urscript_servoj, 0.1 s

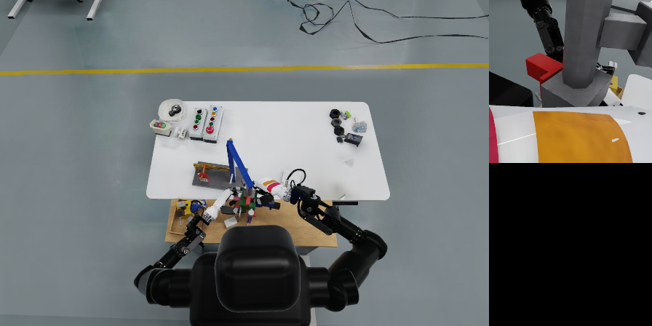R joints 35 -30 46 112 -74 21 -25, 331 -2 221, -38 84 -37, 88 46 13, 20, tips -70 114 181, -80 164 200, -69 120 144, -87 119 134, -108 124 126. L joints -3 17 -48 -88 85 8 -21, 332 14 160, -17 -97 16, 99 -17 3, 76, tips -1 123 175, -1 218 180, 17 144 132, 32 153 122, 53 161 116. Camera -15 8 1237, 44 1 -90, 1 -100 -1
servoj([0.6187, -0.5223, 0.8018, 1.9551, -1.2946, 0.3587, -0.4363]) # right
rq_move(202) # right
set_thumb([-0.070, 0.114, 0.181]) # right
set_index([-0.080, 0.164, 0.200]) # right
set_middle([-0.069, 0.120, 0.144]) # right
set_ring([-0.087, 0.119, 0.134]) # right
set_little([-0.108, 0.124, 0.126]) # right
servoj([-0.0587, 0.2931, -0.8377, -1.5375, 1.4863, 0.1329, -0.3716]) # left
rq_move(48) # left
set_thumb([-0.001, 0.123, 0.175]) # left
set_index([-0.001, 0.218, 0.180]) # left
set_middle([0.017, 0.144, 0.132]) # left
set_ring([0.032, 0.153, 0.122]) # left
set_little([0.053, 0.161, 0.116]) # left

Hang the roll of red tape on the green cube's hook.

rq_move(244) # right
servoj([-0.0578, 0.3065, -0.8457, -1.5317, 1.4757, 0.1225, -0.3798]) # left
rq_move(33) # left
